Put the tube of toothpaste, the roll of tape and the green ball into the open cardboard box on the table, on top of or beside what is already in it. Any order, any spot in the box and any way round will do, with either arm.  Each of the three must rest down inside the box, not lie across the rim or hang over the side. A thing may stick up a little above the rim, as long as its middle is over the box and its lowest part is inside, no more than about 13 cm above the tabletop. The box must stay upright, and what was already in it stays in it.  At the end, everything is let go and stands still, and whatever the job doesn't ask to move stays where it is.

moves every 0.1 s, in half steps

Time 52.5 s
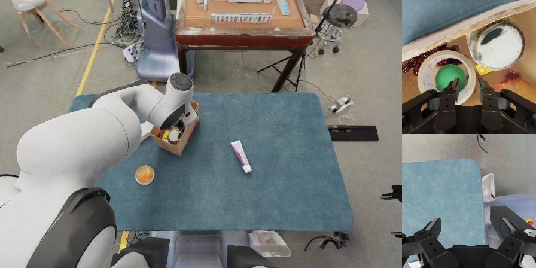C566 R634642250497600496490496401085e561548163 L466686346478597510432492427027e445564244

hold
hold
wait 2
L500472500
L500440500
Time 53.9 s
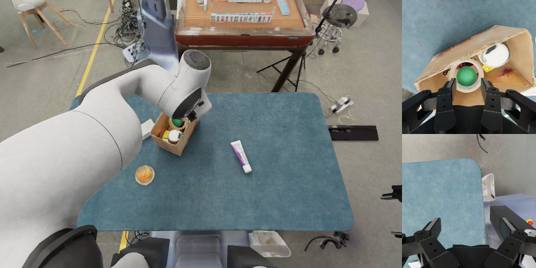C566 R634642250497600496490496401085e561548163 L481663343481598510425492434037e446558235

L563492447488512491500
L561496447490514492508
L563500447490514492508
L575504444488516491506
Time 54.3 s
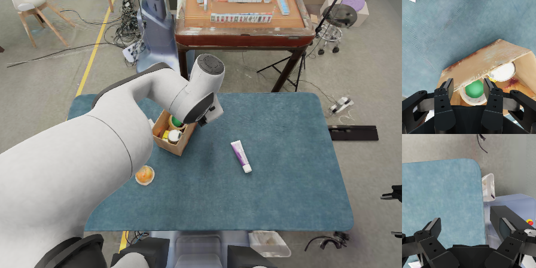C566 R634642250497600496490496401085e561548163 L492664338483598509421492439045e448558235

L561504449490512494500
L565510447490512494507
L569518447490512492508
L577524446488514491507
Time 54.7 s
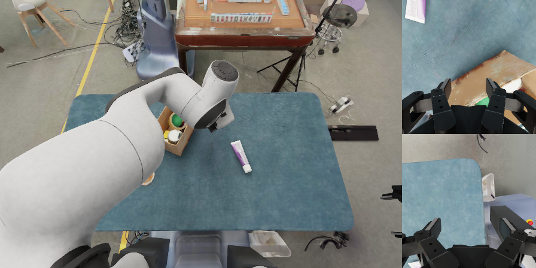C566 R634642250497600496490496401085e561548163 L502665333485599508417492444052e451558234

L560522455490512492500
L566524455490512492507
L570526457491512490507
L582528456491514490507
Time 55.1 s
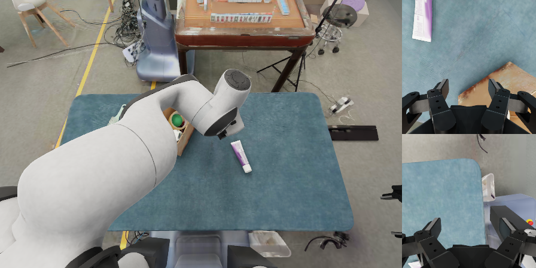C566 R634642250497600496490496401085e561548163 L511668327487599506414492449059e453560235

L568522465493510490500
L572524466493512490506
L576528466493512490505
L584532462493512490500
